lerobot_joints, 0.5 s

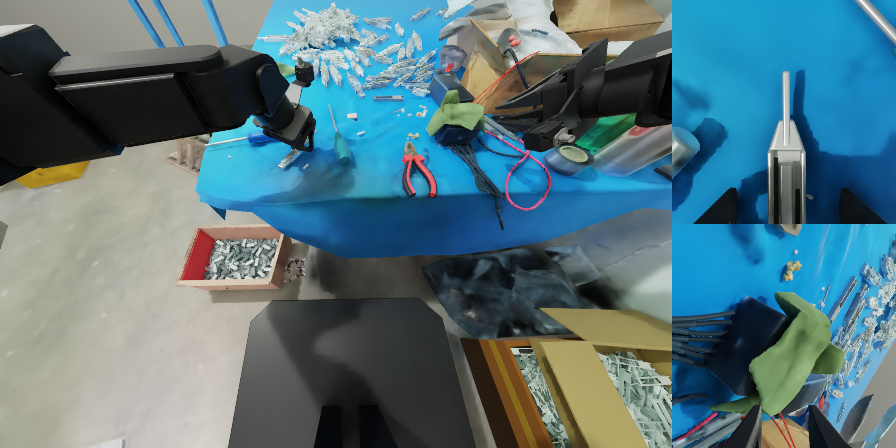R joints -58 68 39 -121 4 64 11, 534 -267 115, 68 37 -63, 42 51 75, 23. L joints 83 -37 -90 108 85 38 -63, 589 102 22, 34 -22 -91, -55 -83 0, 49. Torso joints 254. Base. Camera 219 25 306, 48 0 -88, -2 -100 -1
{"right_j1.pos": -57.7, "right_j2.pos": 68.2, "right_j3.pos": 39.2, "right_j4.pos": -121.3, "right_j5.pos": 4.2, "right_j6.pos": 64.5, "right_j7.pos": 10.8, "right_grip.pos": 23, "left_j1.pos": 82.7, "left_j2.pos": -37.0, "left_j3.pos": -90.3, "left_j4.pos": 108.2, "left_j5.pos": 84.9, "left_j6.pos": 37.9, "left_j7.pos": -62.7, "left_grip.pos": 49, "t1.pos": 254.5, "forward.pos": 0.0, "left.pos": 0.0, "turn_left.pos": 0.0}

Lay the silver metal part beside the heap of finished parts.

{"right_j1.pos": -65.1, "right_j2.pos": 65.5, "right_j3.pos": 40.7, "right_j4.pos": -121.2, "right_j5.pos": 4.8, "right_j6.pos": 73.4, "right_j7.pos": 6.6, "right_grip.pos": 24, "left_j1.pos": 82.6, "left_j2.pos": -36.8, "left_j3.pos": -90.3, "left_j4.pos": 107.8, "left_j5.pos": 84.8, "left_j6.pos": 37.9, "left_j7.pos": -62.7, "left_grip.pos": 50, "t1.pos": 254.5, "forward.pos": 0.0, "left.pos": 0.0, "turn_left.pos": 0.0}
